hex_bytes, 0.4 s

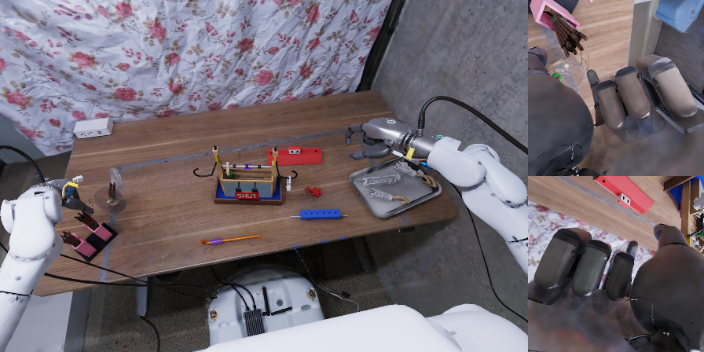R 251 582 495, -40 90 20, 7 24 -97, 28, tips -46 -136 236, -45 -174 240, -20 -140 138, -1 -141 133, 16 -150 128. L -553 713 368, -14 97 -21, -82 1 57, 55, tips -90 131 214, -92 201 219, -43 153 124, -25 150 119, -9 162 112. Camera 878, 0 83 57, 100 0 0

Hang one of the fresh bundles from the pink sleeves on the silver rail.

806801805800800800AD38008008008008008008008008008008008008008008007F783A8447F97CD84F6D2800800800800800800800800800800800800800800800
